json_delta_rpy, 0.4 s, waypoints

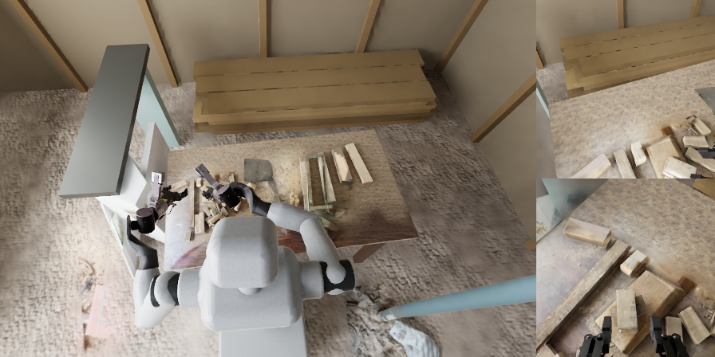R 489 200 105, 53 47 -71, 66 -75 0, 39. L 466 327 168, 79 -23 -57, -28 -96 0, 71. Camera -127 -40 1279, 49 -3 -87, -8 -100 -1

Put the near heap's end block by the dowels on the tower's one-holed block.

{"right": {"position": {"x": -27.8, "y": -40.3, "z": 25.5}, "rotation": {"roll": 0.2, "pitch": 0.1, "yaw": 0.1}}}
